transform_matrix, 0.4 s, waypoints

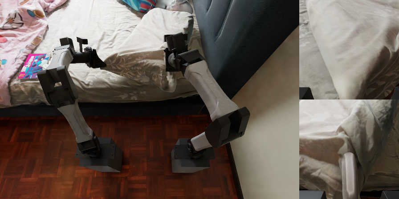R 349 -124 223, 69 9 -72, 10 -99 -3, 19. L 458 248 119, 45 -77 -45, -66 -63 42, 31. Camera -152 -35 838, 47 1 -88, 1 -100 -1
right matrix: 0.714 0.099 0.693 0.349 0.052 -0.995 0.088 -0.124 0.698 -0.027 -0.715 0.223; gripper: 0.019
left matrix: 0.605 -0.656 0.451 0.458 -0.106 -0.628 -0.771 0.248 0.790 0.418 -0.449 0.119; gripper: 0.031

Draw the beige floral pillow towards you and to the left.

right matrix: 0.685 0.152 0.712 0.335 0.060 -0.986 0.153 -0.083 0.726 -0.062 -0.685 0.226; gripper: 0.000
left matrix: 0.579 -0.649 0.494 0.396 -0.064 -0.640 -0.766 0.284 0.813 0.412 -0.412 0.132; gripper: 0.000
